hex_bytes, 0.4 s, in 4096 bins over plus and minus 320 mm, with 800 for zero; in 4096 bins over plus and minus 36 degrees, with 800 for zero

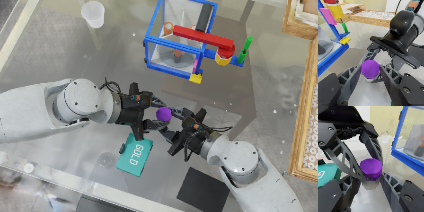R 13 815 255, -72 38 58, 62 0 78, 40. L 13 784 255, 77 64 10, 12 1 -99, 40. Camera 834, 0 94 34, 100 0 0

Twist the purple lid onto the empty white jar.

8008047FE9E37F1748FFF7FF8007FB6757F8951FFF
